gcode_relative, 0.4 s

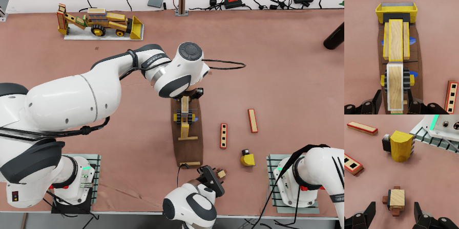R -20 -159 43, 33 -63 -70, -88 -47 1, 65. L 300 -8 210, 0 0 -100, -2 -100 0, 44. Camera -49 27 1057, 31 3 -95, 0 -100 -3

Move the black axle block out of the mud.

T1 G91 G1 X4.6 Y-8.7 Z-9.4 A0.0 B0.0 C0.0 S64.9
T2 G91 G1 X0.0 Y0.0 Z0.0 A-0.1 B0.0 C0.0 S44.5
